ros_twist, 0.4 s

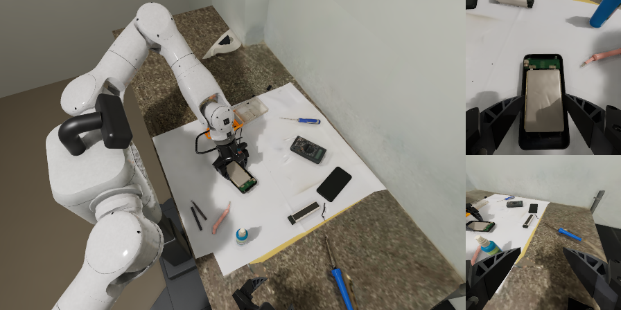R 252 -423 177, 76 28 -59, 35 -94 1, 80. L 344 -3 26, 9 -41 -91, -96 -28 3, 75. Camera 147 -402 919, 21 46 -86, 91 -42 0

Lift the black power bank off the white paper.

right_twist: {linear: {x: 0.000, y: 0.000, z: 0.000}, angular: {x: 0.00, y: 0.00, z: 0.00}}
right_gripper: {position: 0.080}
left_twist: {linear: {x: 0.111, y: 0.102, z: 0.115}, angular: {x: -0.06, y: -0.03, z: -0.56}}
left_gripper: {position: 0.034}
